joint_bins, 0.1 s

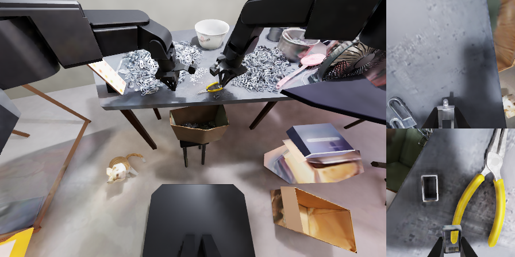R joints -92 18 110 -62 -24 68 4, 636 -99 38, -1 18 -98, 79 61 10, 13. L joints 84 -23 -99 65 70 -57 -62, 619 107 35, -2 -9 -100, -98 19 0, 12. Torso joints 131. Base. Camera 218 23 391, 50 1 -87, 0 -100 -1

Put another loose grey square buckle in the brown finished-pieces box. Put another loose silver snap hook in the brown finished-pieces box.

130 135 124 116 123 120 131 18 123 124 133 139 130 142 133 14 128 128 128 128
